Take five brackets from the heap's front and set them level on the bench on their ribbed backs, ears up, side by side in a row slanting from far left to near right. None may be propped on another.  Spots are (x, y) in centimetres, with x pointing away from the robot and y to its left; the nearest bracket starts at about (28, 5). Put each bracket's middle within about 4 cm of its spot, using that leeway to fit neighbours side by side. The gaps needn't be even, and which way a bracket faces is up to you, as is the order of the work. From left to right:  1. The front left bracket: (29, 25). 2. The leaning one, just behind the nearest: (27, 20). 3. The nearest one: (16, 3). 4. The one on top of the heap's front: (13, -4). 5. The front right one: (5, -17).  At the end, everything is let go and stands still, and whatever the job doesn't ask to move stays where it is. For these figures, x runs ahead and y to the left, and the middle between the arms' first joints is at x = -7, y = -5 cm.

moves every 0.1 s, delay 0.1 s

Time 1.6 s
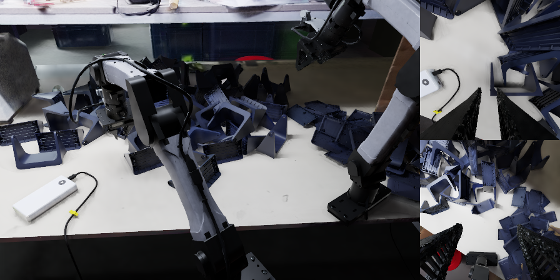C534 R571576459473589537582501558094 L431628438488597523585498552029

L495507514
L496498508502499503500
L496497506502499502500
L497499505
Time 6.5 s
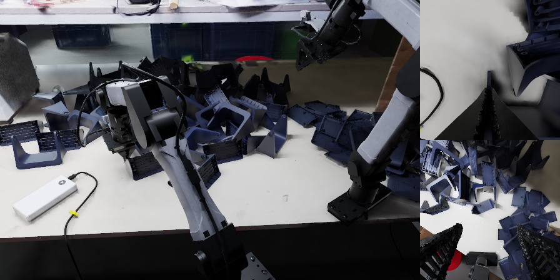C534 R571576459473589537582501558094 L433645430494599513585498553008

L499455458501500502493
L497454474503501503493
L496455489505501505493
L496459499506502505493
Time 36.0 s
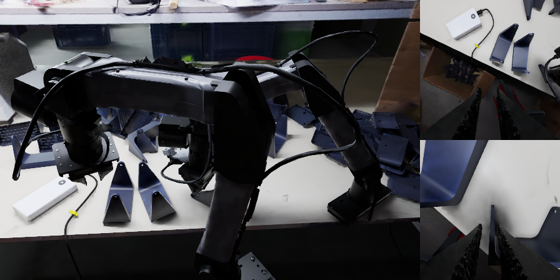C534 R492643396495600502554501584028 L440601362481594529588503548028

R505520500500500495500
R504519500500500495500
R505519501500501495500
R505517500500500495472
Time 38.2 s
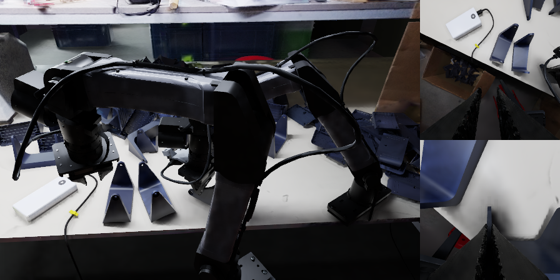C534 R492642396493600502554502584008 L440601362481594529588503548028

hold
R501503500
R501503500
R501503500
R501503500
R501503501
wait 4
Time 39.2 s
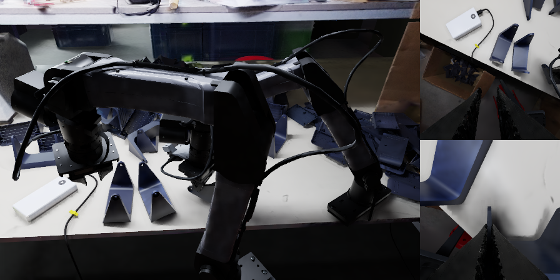C534 R492640396492600502554503584008 L440601362481594529588503548028

R496496501500500502493
R493490501500499505493
R481477500502496513493
R469464499503492521493
R460451494505486531493
R454442489508481539493
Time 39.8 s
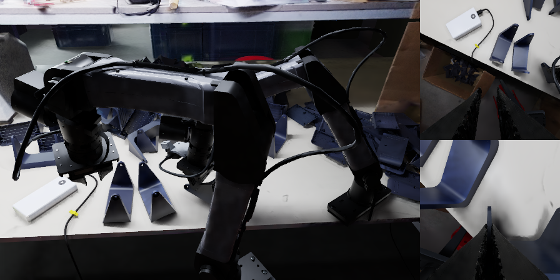C534 R487636396480598502551509586008 L440601362481594529588503548028

R458444485510479543493
R460447479512477546493
R468453477514478546493
R472454478515479547493
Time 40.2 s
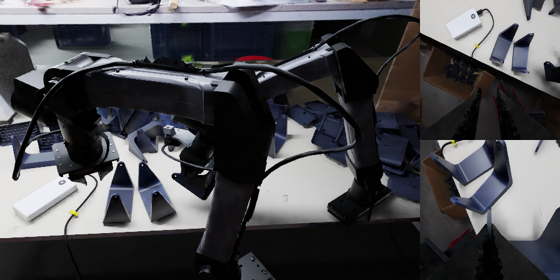C534 R483627392448586501529517594008 L440601362481594529588503548028

R479454481516482547493
R484451482516484548493
R491452484515486548493
R496452486514488547493
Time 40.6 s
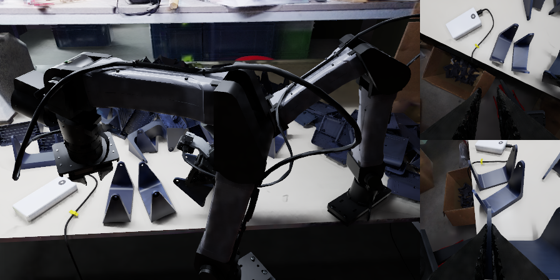C534 R487628387425566497507513599008 L440601362481594529588503548028

R502461488513491543493
R506467489511492539493
R503478491509495532493
R500486494507497525493
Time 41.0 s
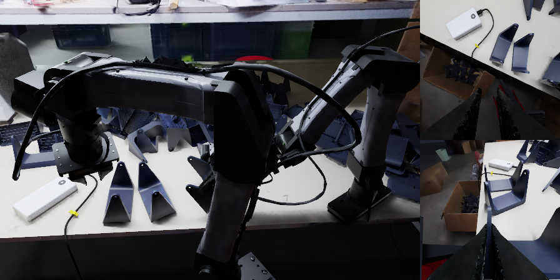C534 R495631384412547493495505600008 L440601362481594529588503548028

R494493496505499519493
R492500496504499513493
R494504497503500508493
R496508497502500504493
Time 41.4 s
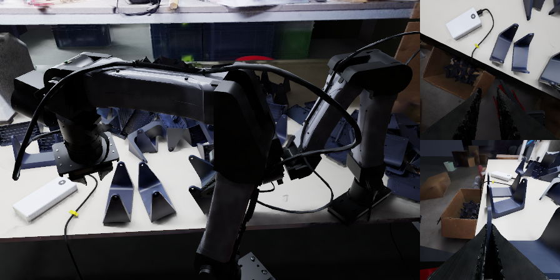C534 R494632384407537493493501600008 L440601362481594529588503548028

R499508497
R500508497
R501508497
R501508497
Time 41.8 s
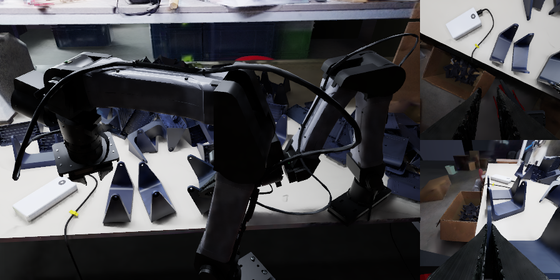C534 R493632384406534493493501600008 L440601362481594529588503548028

R501508497
R501508498
R502508499
R502508500
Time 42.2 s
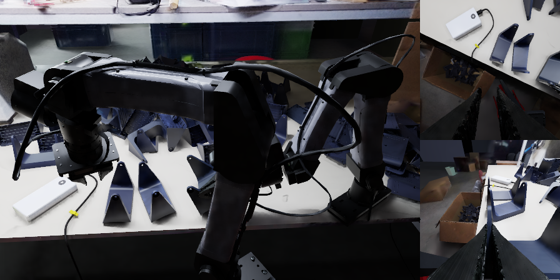C534 R493632383406533494494501600008 L440601362481594529588503548028

R502508500
R502508500
R502508500
R502508501
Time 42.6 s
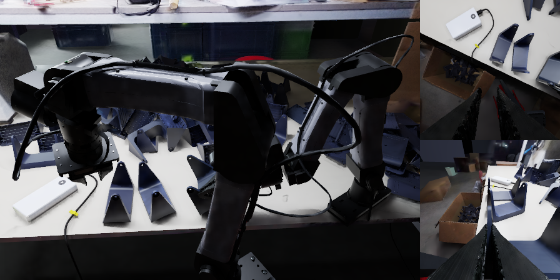C534 R493632383405532494493500600008 L440601362481594529588503548028

R502507501
R502507501
R502507501
R502506501
R502506501
R502506501
R502506500
R502506501
R502505500
R502506500
R502505500
R502505501
R502505500
R505505501500500499509
R508504501500500500500
R514506501
R518506501
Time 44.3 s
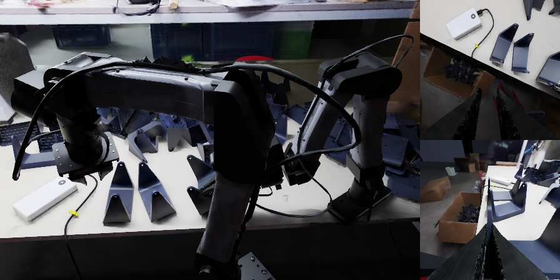C534 R493632383405532494493500600009 L440601362481594529588503548028

R521507502
R522508501500500500500
R522508501
R517499500499500503500
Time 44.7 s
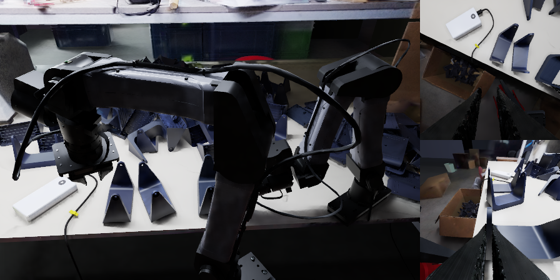C534 R502638384407536494493499600009 L440601362481594529588503548028

R512493499499500506500
R512496499499500505500
R508495498499500504500
R505495498
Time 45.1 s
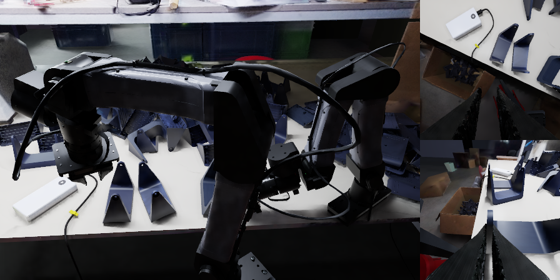C534 R506639385406535494493499600009 L440601362481594529588503548028

R503496499
R502496499
R502496499
R502496499
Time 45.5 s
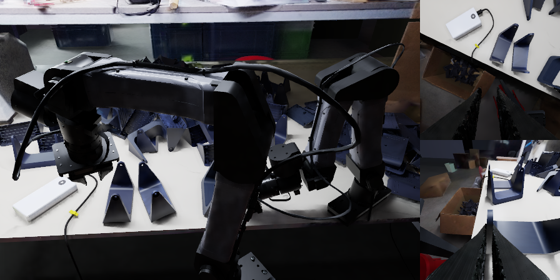C534 R506639385406535494493499600009 L440601362481594529588503548028

R502496499
R500496499
R500496499
R499496499
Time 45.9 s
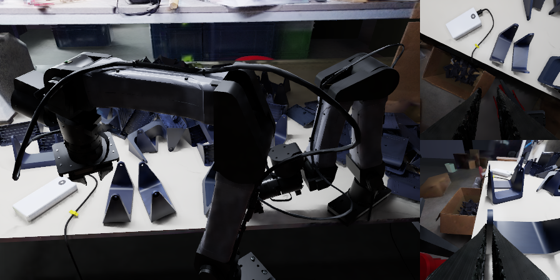C534 R507639385406534494493499600009 L440601362481594529588503548028

R499496499
R499496499
R499496499
R499496499499500501537
R499496499499500501537
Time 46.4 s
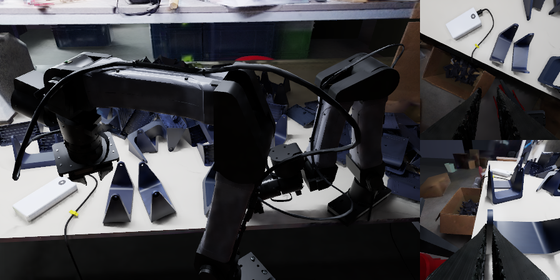C534 R508641385407537494493498600017 L440601362481594529588503548028

R494487499498500505521
R483471498498500512500
R482470498498500513500
R482470498498500513500
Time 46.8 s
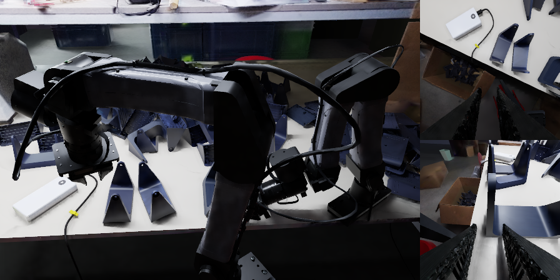C534 R511646385411545495493498600046 L440601362481594529588503548028

R485472499498500512500
R500479500499500506500 L494499518505504503500
R515486502500501500500 L488498536510508506500
R528484503501501497500 L489502561514515507500
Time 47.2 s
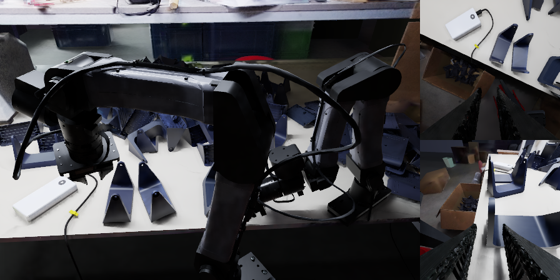C534 R508638384407536494493499600046 L440601365482593531589503545028

R540492504501501492500 L491504579518520507500
R542500506502501489500 L501507588519523506500
R541506508503502487500 L508508591520523505500
R532517525503508481500 L518509589521523503500
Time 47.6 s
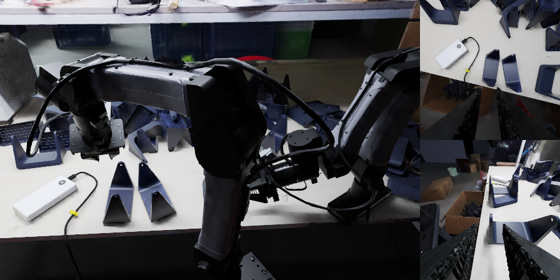C534 R517626385405531493493500600046 L441603389487587547598503521028

R525525540503514476500 L525509587521523501500
R519530563502522471500 L534508584521523500500
R515524577501527470500 L540506581521523499500
R523515581498529470482 L548505576520523498500
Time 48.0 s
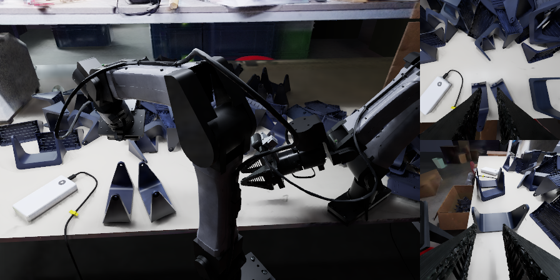C534 R520626401412546511512499599046 L452607414502579561600503494028

R533511579496529470482 L553504572520523497500
R548508571493528471490 L560505565520524495500
R558507564491528471500 L565505560519524494500
R569504553488527472500 L570504553518524493500
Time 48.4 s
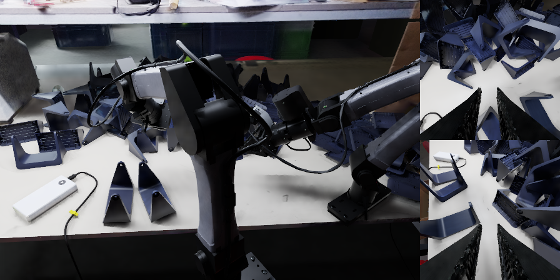C534 R525623425428561533540498591029 L469609433519570569596503471028

R575501544486527473500 L574502548518524493500
R583496532483527475500 L578502539517525492500
R588494521481527476500 L580503533516525492500
R592491505479526478500 L581505524514524491500
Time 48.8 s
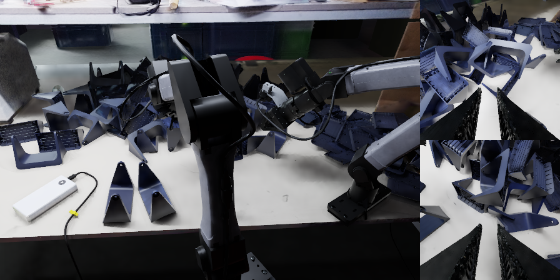C534 R545617444454576545568497574028 L493612447541560569584504446028

R593489493477526480500 L582507517513524491500
R590485480477526483500 L571508509510521491500
R585481472477525486500 L559508504508517492500
R570482469480521490500 L534504502505510493500
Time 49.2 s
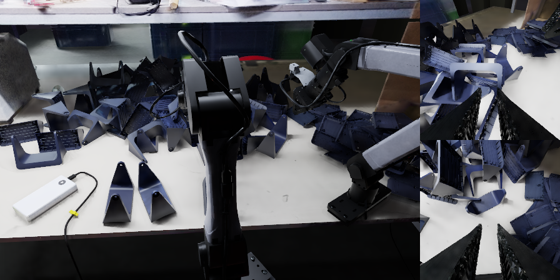C534 R570608450479587545588496548028 L519615452561551561569505427028

R557484470483519493500 L517501501504505495500
R534495472486510495500 L506500501503502496500
R518502475488503496500 L503501501502501496500
R509507479490500497500 L503502500502501496500
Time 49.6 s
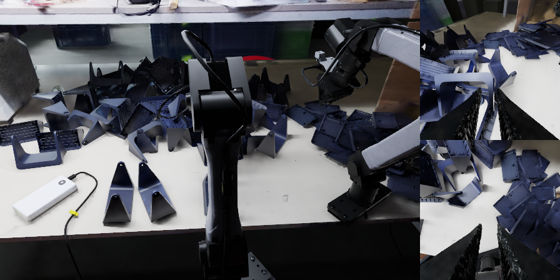C534 R586601448492591540596496529029 L524615452565549558565506424028

R506506483492499498500 L503502500501501496500
R505504486493499499500 L502503499501501497500
R504504487494499499500
R503503489495499499500
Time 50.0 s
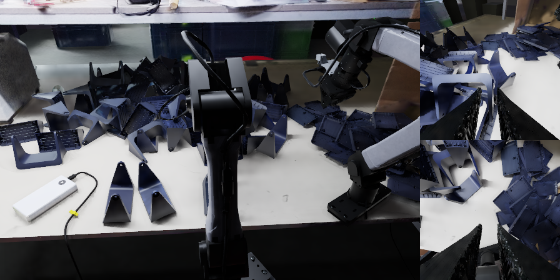C534 R587602445494593537596495529028 L525616452567546558564504423028

R502501492497498499500
R501500495
R500500498
hold
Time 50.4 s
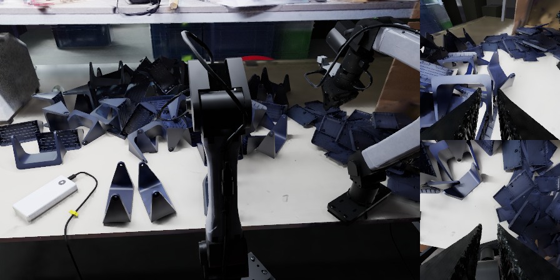C534 R588602443494594533595495530028 L526615452567545558564505423028

hold
hold
L499507500498500500500
L499512500496500500500
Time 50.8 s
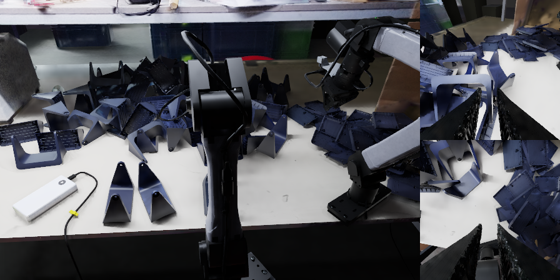C534 R588602443494594533595495530028 L526616452567545558564504423028

L499520500495500500500
L499523500494500500500
L499522499494500500500
L499521499494500500500
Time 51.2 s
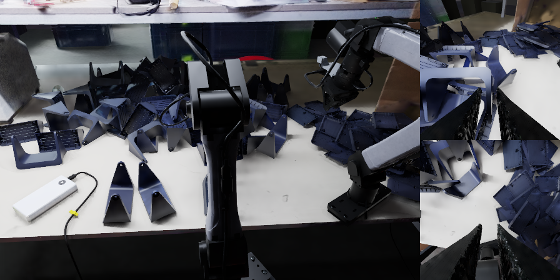C534 R588602443494594533595495530028 L526622452568548556564500423028

L500519499495500500500
L499519498495500500500
L499518498495500500500
L500516498496500500500
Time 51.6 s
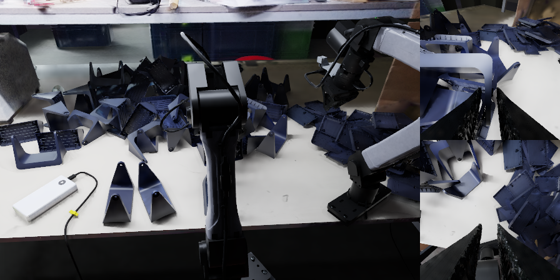C534 R588602443494594533595495530028 L526629452568551553564494423028

L499510499497500500500
L499505499
hold
hold
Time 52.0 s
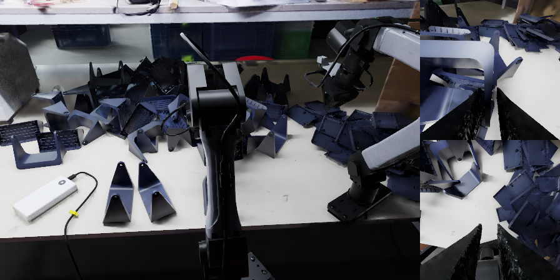C534 R588602443494594533595495530028 L526632451568552551564492423028

hold
hold
L499500500500500500472
L499500500499500500472
L499500500499500500491
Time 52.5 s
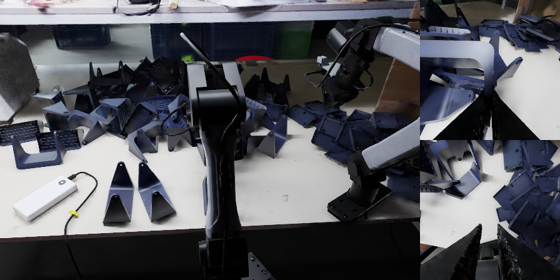C534 R588602443494594533595495530028 L526632451568552551564492423008

L499500500500500500493
L499500500500500500493
L499500500499500500493
L499493500501500500493
L499486501503500501493
L499487501
L499487501
L499487501
L499487501
L499487501
L499487501
L499487501
L499487501
L500488501503500501493
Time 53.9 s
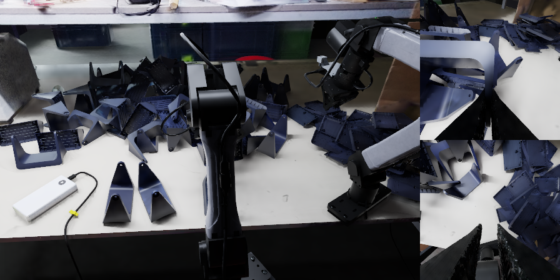C534 R588602443494594534595495530028 L526631451568552551564492423008

L500490503503500501493
L500493503503500500493
L500496503
L500497503
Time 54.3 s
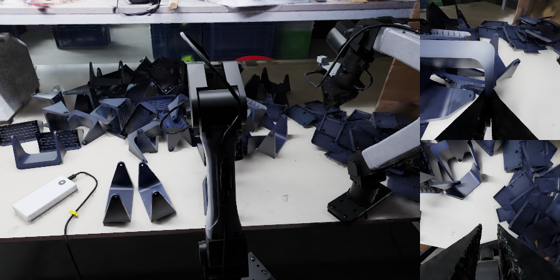C534 R588602443494594534595495530028 L526629451568552552564493423008

L500497503
L500497503
L500497503
L500497503
L500498503
L500498503
L500498503
L500498502
hold
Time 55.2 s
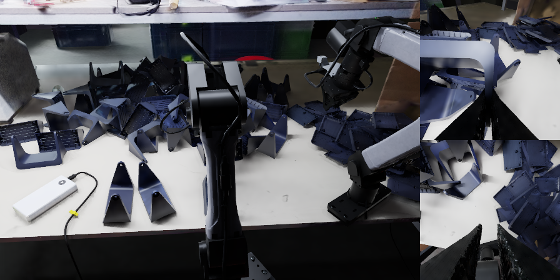C534 R588602443494594534595495530028 L525629451568551552564494423008

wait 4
L505496499501501500493
L510492499502502500493
L519485496503505501493
L527479494504506501493
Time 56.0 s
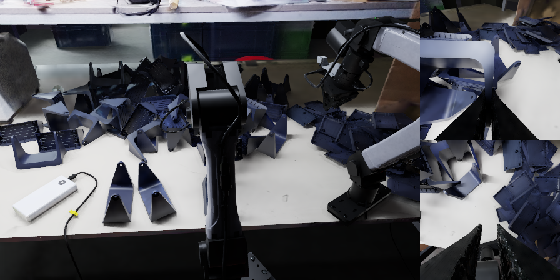C534 R588602443494594533595495530028 L526628452568551553564495423008

L536477485501507503493
L538481477496507504493
L530487462486503510493
L522494450477499515493
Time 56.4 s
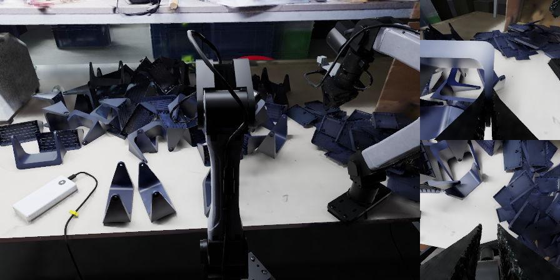C534 R588602443494594533595495530028 L538617448572550549556500417008

L512503436470497522493
L506510427466496527493
L497521419464497532493
L490529415463498536493
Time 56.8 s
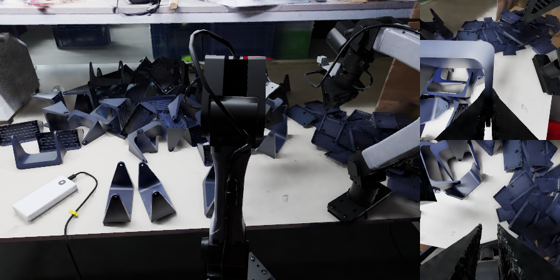C534 R588602443494594533595495530028 L544611435562567540557497418008

L481533413464499539493
L475531414466500542493
L468527417469502543493
L463522420472504544493
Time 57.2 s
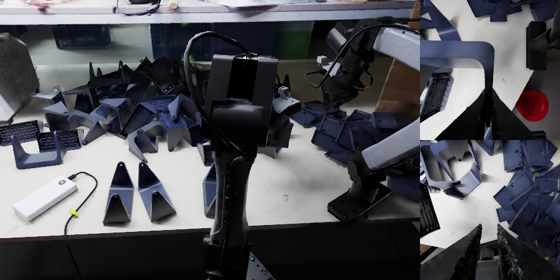C534 R588602443494594533595495530028 L545617412533593515555493417008

L458518426475506546493
L455515431477509547493
L454512439480512548493
L452511446481513549493
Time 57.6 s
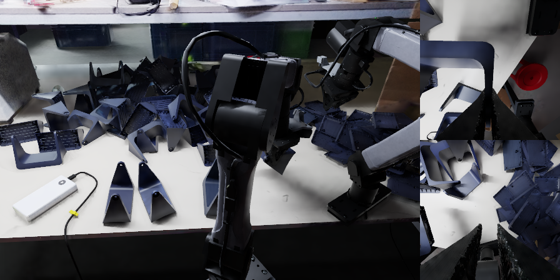C534 R588602443494594533595495530028 L540620397501600500547499412008

L451513456482516551493
L450515463483518553493
L454517473485520553493
L457518481486521552493
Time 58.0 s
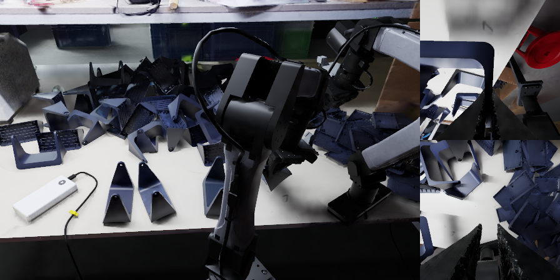C534 R588602443494594533595495530028 L537624390470595497533507406008

L460524485486519547493
L463528488486517543493
L464525487487513535493
L468521487490510528493
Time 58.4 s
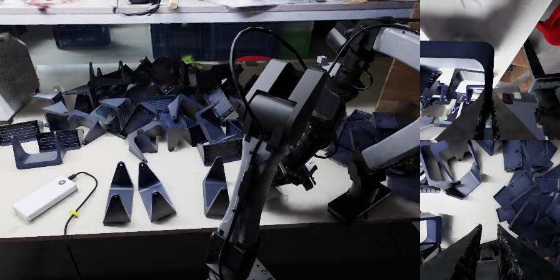C534 R588602443494594533595495530028 L533635390441580497514507401008

L471513487492507522493
L473508487492506520493
L475504487492505518493
L475502486491504518493
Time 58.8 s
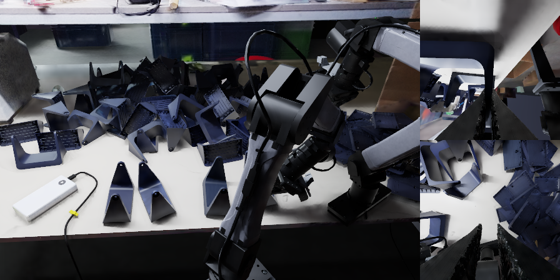C534 R588602443494594533595495530028 L532638390437578499511507401008

L475502486491504518493
L475502486491504518493
L475502485491504518493
L475502485491504518493
L478501485491503516493
